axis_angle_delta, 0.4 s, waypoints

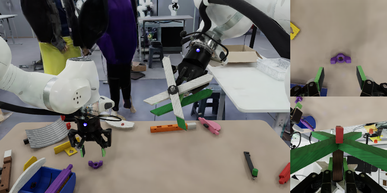R 483 -99 288, -57 49 -66, -51 -84 -19, 21. L 497 179 58, 0 0 -100, 2 -100 0, 68. Camera -90 -28 567, 90 3 -44, 3 -100 -2

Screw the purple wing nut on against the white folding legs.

right gripper: 0.0
left position: 0.0 -0.3 -4.1; rotation: -0.48 0.01 0.88 1.1; gripper: 6.7
